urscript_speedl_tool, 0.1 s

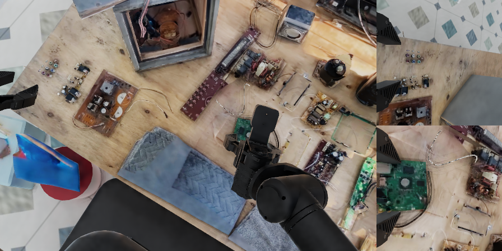R 161 991 171, 11 92 39, 96 0 -28, 80. L -390 885 295, 29 79 54, 88 0 -48, 62. Camera 1003, 0 98 22, 100 0 0

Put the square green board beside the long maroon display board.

speedl(in_tool([0.000, 0.000, 0.000, 0.00, 0.00, 0.00]), a=5) # right
rq_move(149) # right
speedl(in_tool([0.000, 0.000, 0.000, 0.00, 0.00, 0.00]), a=5) # left
rq_move(108) # left
